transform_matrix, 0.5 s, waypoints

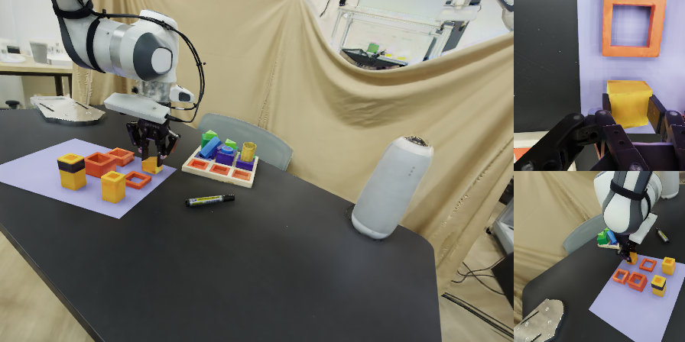R 566 213 36, 0 0 -100, -42 91 -1, 39. Camera 174 -325 372, 79 44 -43, 56 -79 23
matrix: -0.907 -0.420 0.003 0.566 -0.420 0.907 -0.004 0.213 -0.001 -0.005 -1.000 0.036; gripper: 0.039

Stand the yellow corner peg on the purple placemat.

matrix: -0.907 -0.421 0.002 0.567 -0.421 0.907 -0.001 0.216 -0.001 -0.002 -1.000 0.036; gripper: 0.006
